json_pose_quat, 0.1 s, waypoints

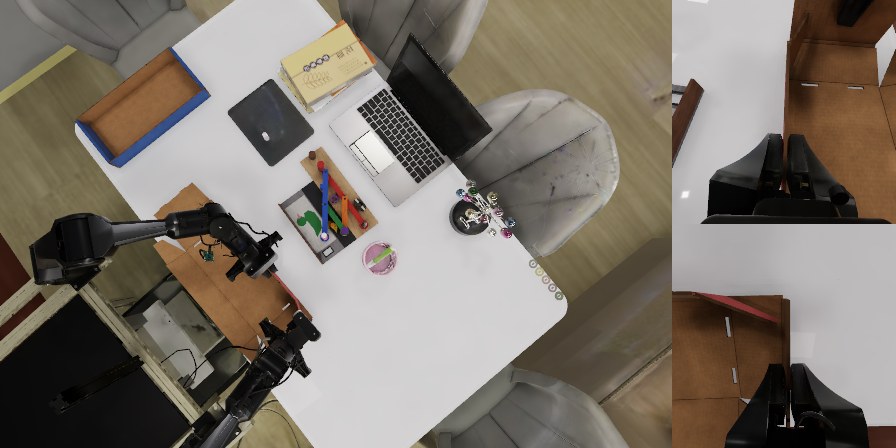R 319 -225 68, 8 -2 -100, 3 -100 3, 2. L 383 -56 46, -1 -67 -74, -100 -2 3, 3. Camera 533 -142 1063, 6 7 -100, 77 -64 0
{"right": {"position": [0.319, -0.225, 0.068], "rotation": [0.012, 0.999, 0.014, 0.041], "gripper": 0.002}, "left": {"position": [0.383, -0.056, 0.046], "rotation": [0.263, 0.670, -0.648, 0.249], "gripper": 0.003}}

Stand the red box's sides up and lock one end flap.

{"right": {"position": [0.318, -0.224, 0.068], "rotation": [0.006, 0.999, 0.012, 0.043], "gripper": 0.000}, "left": {"position": [0.387, -0.056, 0.041], "rotation": [0.261, 0.660, -0.660, 0.245], "gripper": 0.000}}
